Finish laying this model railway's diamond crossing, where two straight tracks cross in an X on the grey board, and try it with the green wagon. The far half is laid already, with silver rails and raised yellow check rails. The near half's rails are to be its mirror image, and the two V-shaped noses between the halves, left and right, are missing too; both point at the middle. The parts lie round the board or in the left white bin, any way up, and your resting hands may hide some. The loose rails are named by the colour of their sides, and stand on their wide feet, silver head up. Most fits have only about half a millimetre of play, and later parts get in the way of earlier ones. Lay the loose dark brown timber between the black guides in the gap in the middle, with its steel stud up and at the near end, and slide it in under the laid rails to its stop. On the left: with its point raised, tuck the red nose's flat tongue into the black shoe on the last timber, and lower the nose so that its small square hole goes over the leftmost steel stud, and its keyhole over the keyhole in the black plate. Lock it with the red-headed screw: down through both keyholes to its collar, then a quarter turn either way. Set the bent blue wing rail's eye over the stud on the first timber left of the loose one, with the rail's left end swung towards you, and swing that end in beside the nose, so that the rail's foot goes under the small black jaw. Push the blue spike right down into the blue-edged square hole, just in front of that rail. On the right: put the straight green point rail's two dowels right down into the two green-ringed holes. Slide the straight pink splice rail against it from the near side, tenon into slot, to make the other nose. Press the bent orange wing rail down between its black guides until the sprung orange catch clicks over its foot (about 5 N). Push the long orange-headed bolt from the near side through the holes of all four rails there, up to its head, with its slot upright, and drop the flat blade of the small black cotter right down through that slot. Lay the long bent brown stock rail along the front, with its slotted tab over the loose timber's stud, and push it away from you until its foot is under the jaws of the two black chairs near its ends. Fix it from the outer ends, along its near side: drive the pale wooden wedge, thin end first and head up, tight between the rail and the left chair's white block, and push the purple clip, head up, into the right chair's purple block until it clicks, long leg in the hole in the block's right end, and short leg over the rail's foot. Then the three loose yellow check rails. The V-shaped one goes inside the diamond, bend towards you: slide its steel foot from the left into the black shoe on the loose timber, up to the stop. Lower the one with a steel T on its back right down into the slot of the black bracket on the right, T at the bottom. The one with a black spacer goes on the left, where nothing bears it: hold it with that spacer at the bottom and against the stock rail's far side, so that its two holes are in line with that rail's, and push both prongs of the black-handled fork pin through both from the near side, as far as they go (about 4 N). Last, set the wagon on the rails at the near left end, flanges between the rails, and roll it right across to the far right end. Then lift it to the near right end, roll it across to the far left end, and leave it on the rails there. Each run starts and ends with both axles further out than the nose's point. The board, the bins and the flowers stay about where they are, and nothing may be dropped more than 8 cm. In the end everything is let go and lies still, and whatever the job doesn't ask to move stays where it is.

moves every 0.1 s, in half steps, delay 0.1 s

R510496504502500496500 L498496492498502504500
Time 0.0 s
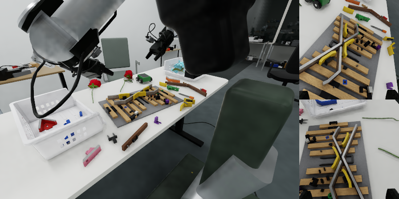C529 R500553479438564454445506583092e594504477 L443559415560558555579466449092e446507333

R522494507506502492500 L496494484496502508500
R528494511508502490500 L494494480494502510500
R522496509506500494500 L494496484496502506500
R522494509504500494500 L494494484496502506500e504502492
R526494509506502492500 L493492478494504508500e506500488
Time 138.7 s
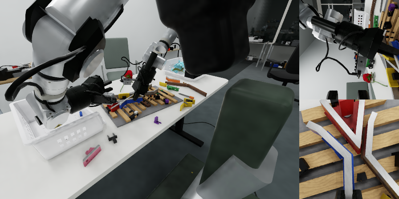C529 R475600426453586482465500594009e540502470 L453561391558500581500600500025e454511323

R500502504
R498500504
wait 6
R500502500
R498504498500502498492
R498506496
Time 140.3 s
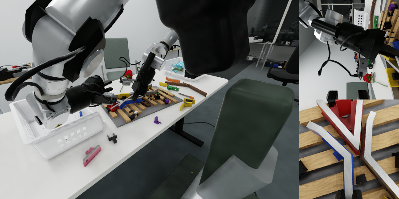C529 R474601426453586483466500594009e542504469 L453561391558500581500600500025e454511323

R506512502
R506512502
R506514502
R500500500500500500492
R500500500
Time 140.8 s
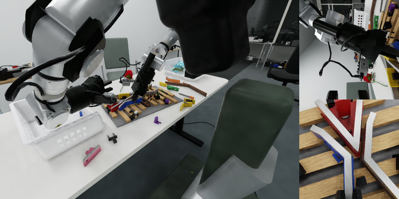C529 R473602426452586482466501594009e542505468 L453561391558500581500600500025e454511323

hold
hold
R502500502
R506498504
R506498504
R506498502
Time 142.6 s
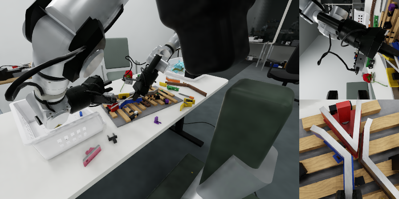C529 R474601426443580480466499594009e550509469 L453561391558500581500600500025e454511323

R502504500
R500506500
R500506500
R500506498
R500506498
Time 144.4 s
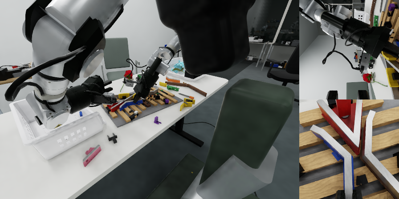C529 R474604426443580480467499594009e551511467 L453561391558500581500600500025e454511323

R500500502500510500492
R500500502500510500492
R500500502500510500492
R500500502500510500492
R500500502500512500492
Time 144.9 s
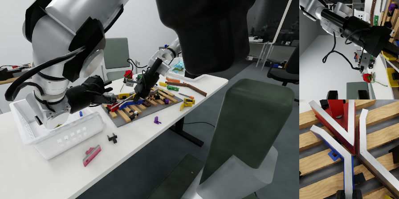C529 R474604427441580485474499597009e553513466 L453561391558500581500600500025e454511323

R500500504500512500492
R500500502500506500492
hold
hold
hold
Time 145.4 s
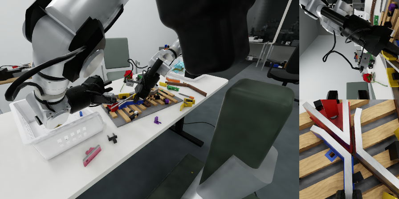C529 R474604427441580488479499598009e555515465 L453561391558500581500600500025e454511323

R500500500500500500514
R500500500500500500508
hold
hold
hold
hold
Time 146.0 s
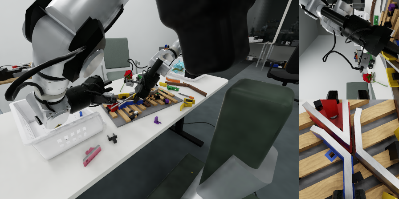C529 R474604427441580488479499598017e555515465 L453561391558500581500600500025e454511323

hold
R512476504
R526452505
R518464508
R506490508
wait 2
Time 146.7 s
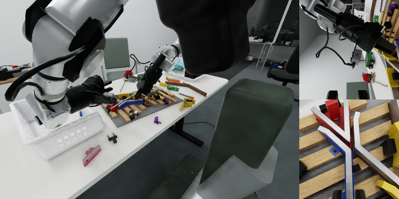C529 R478599428441580488479499598017e558512470 L453561391558500581500600500025e453510322

hold
R506484508 L492490502496500506495
R514470514 L486482504492500512495
R512476516 L480482500490500520500
R506488512 L478486501489500522500
R504492506 L478488501488500520500
R504492506 L476494501489500522500
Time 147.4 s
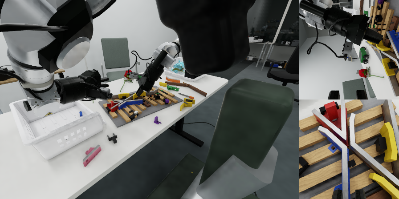C529 R480594430441580488479499598017e560510473 L449558392557515581485599493021e450502315

R506492506 L474500501487500522500
R504492506 L476500503488502520500
R504492506 L476502503488502520500
R504490506 L474506505489500522500
R504492506 L474506505489500522500
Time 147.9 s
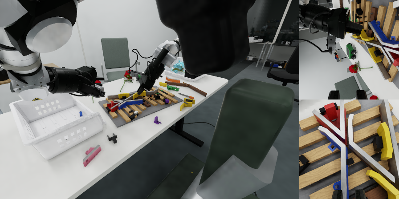C529 R481592431441580488479499598017e561508475 L442558393553534578466592482021e446493312

R504492506 L474508505488500520500
R506492506 L474510505488502520500
R504492506 L476512505488502520500
R502494504 L484508504494500512500
R502494504 L484510502494500512500
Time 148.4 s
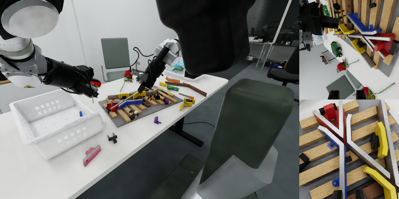C529 R482590432441580488479499598017e563507476 L435561394545551574450583474021e443488312

R504494504 L480516502490500516500
R504494506 L476514505490500518500
R504494504 L482512504492502514500
R504494504 L482514504492502514500
R504494506 L480516504492500516500
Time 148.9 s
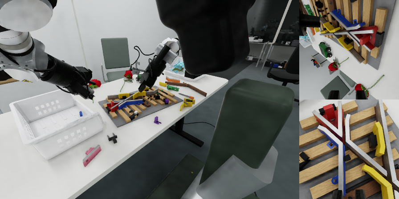C529 R483589433441580488479499598017e563506477 L430564395537562569439573468021e441485313

R504494506 L480516504490500516500
R502494506 L480518504490500514500
R504494504 L480518506492500514500
R504494504 L480520504492500516500
R504496506 L482520504492502516500
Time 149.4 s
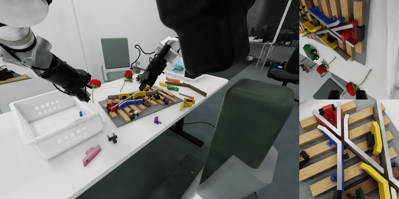C529 R484588434441580488479499598017e564505479 L424569396528572564430560462021e439484315

R504496506 L482518504492502514500
R502496504 L488512504494500510500
R502496502 L488514504494500510500
R504496504e510502500 L484520504494502512500
R504496504 L482520506494502514500
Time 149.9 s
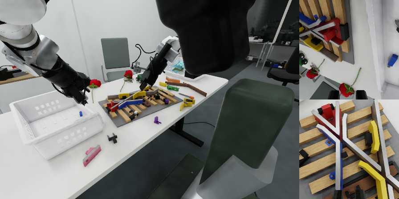C529 R485587435440580488479499598017e565504479 L420574397519579559423549459021e438483318

R506498504 L482522506492500514500
R506498502 L488518504494500510500
R504496502 L490518506496500510500
R504496504 L488524504494500512500
R504496504 L488524506492502512500
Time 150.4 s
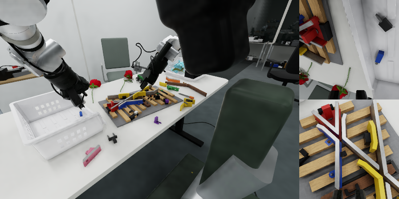C529 R486586436441580488480499598017e567504480 L415579397509584554418537456021e436484321

R504496504 L486524506492502514500
R504496504 L486522506494500512500
R504496504 L488522506494500510500
R504496504 L488524506494502512500
R504496504 L490524506494502512500
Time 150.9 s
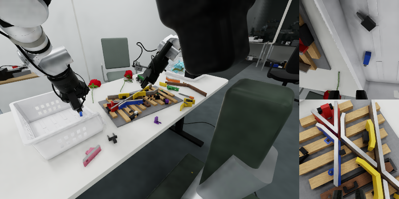C529 R487585437441580488480499598017e568503481 L411585398500588548414525454021e435485326

R502496504 L490524506494502510500
R502496502 L490522506496502510500
R502496502 L492520506496500510500
R502496502 L496520504496500508500
L498518506498502506500
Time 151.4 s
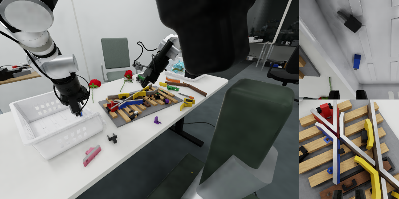C529 R488584437441580489480499598017e569502481 L408590398491589544412514454021e434487330

R502498502 L498516504498502504500
L498516502498500504500
R500498500 L498514502496500504500
R500498500 L500514502
R502496500 L500512502498500502500
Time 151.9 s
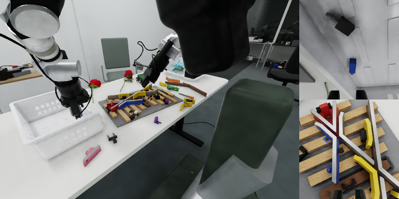C529 R488584438441580489480499598017e569502482 L407594399487590541412508454021e435490332

L498510504
L500510502498500502500
L500508502
R500500502 L502508502500500502500
R500500502 L500510500498500504500
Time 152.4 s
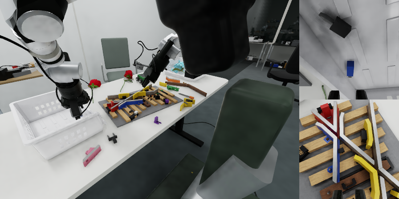C529 R488584438441580488479499598017e569502482 L406596399485590540412506454021e436492333

R502498502 L502510500
L502510502
L500510500498500502500
L500510502
R500500502 L502510502500500502500
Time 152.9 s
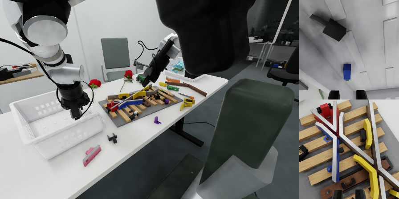C529 R488584438441580488479499598017e570502482 L405598399482590539411503454021e437494334

R502498502 L500508502
L502508502500500502500
L502504502
L504504500
L504502500
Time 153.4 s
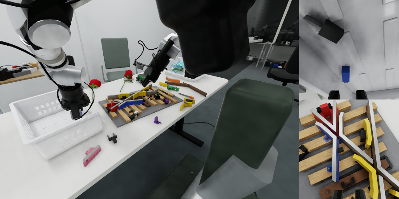C529 R488583438441580488479499598017e570501482 L404599399480590539411501454021e437496334

L504502500
L504502500
L504502500
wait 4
L500510504
L498520506
L498524510
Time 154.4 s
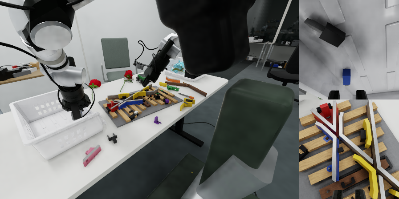C529 R489583438441580488479499598017e570501482 L405601399481590538411501454021e438497335

L496524510498502500500
L496522512
L494520512
L496514510
L496510506
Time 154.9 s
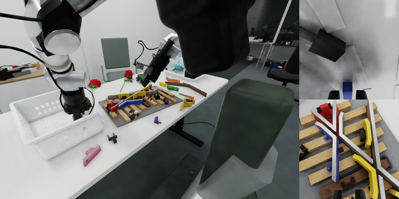C529 R489583438441580488479499598017e570501482 L404607401481591538411501454021e439501341

L496510508
L496508506
L498506506
L496502504
hold
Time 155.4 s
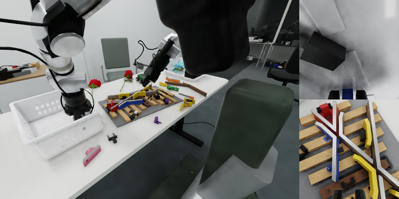C529 R489583438441580488479499598017e570501482 L404609402481591538411501454021e440503344

L498498502502500500479
L498500502502500500479
L498500500500500500489
L500500500500500500489
L500500500500500500489
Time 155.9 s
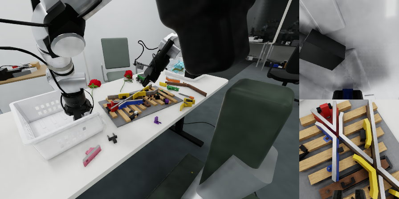C529 R489583438441580488479499598017e570501482 L403609403481591538411501454012e440502344

L500490500
L500482500
L496466498
L498454496
L496468498
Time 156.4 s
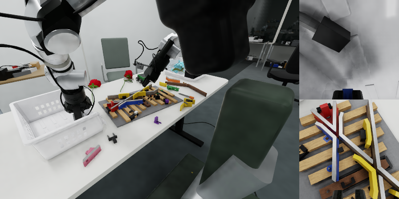C529 R489583438441580488479499598017e570501482 L404604403482591538411501454012e439500342

L496490496
hold
hold
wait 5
L500478500
L500454500
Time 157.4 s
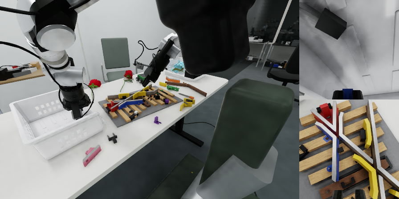C529 R489583438441580488479499598017e570501482 L404601403482591538411501454012e437497339

L502452502492510510490
L508462502486522518490
L518470506484526518490
L518474504482524518490
L522474509482526518490
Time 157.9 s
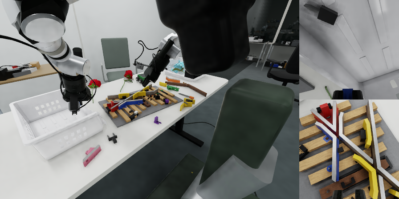C529 R489583438441580488479499598017e570501482 L406591403476592531406486468012e435492335

L524476509484526520490
L524480509484526520490
L528482507482526518490
L528484511484526516490
L530488511486524516490
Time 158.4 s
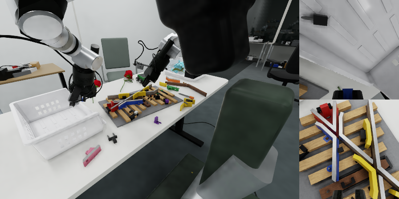C529 R489583438441580488479499598017e570501482 L412586404465591523406466495012e434491336

L522492507488516512490
L524492509490516510490
L524490511488520514490
L526492509488518512490
L526494509490518512490
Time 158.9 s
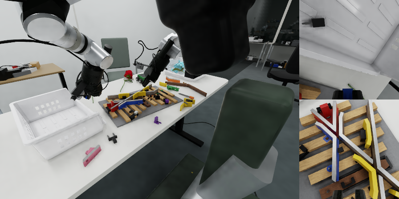C529 R489583438441580488479499598017e570501482 L417583405457588519412454515012e435492339

L526492509488520514490e508518512
L528494509488516510490
L528496509490516510490
L528494509488520514490
L528496509490518512490
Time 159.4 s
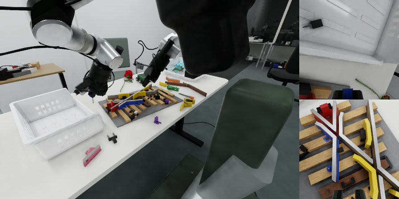C529 R489583438441580488479499598017e570501482 L423581406449585517422447534012e436496343

L528496511490518510490
L528496509486518514490
L528496511488516512490
L530498511490518510490
L528496511488520514490
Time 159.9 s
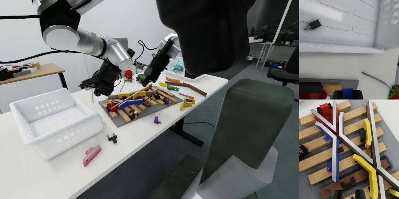C529 R489583438441580488479499598017e570501482 L430580408442580516435443551012e438499348

L528498509488518512490
L530498511490518512490e514520516
L530498509488520514490e516522518
L532502507488518510490
L530502509488518512490
